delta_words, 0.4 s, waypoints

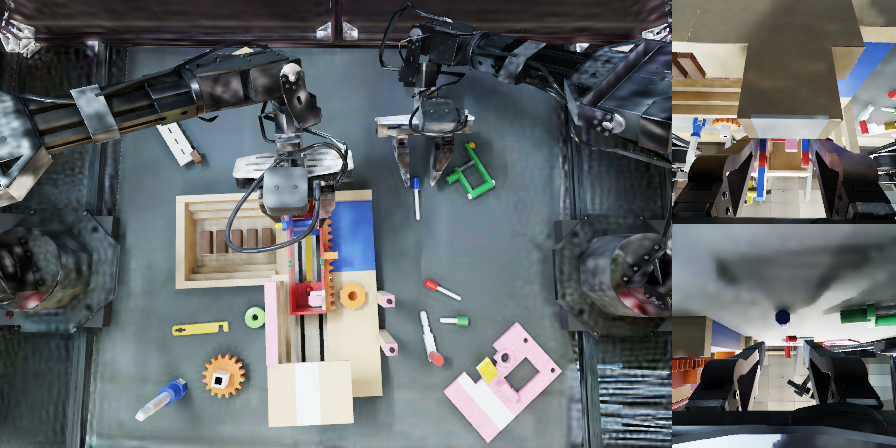R 144 654 164, 3 50 -87, 100 -1 3, 36. L -49 571 72, 4 72 -69, 100 1 6, 44. Camera 699, 0 99 12, 100 0 0

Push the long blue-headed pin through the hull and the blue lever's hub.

R right 0 tipaway 0 close 1 L down 5 away 1 tipaway 0 close 44
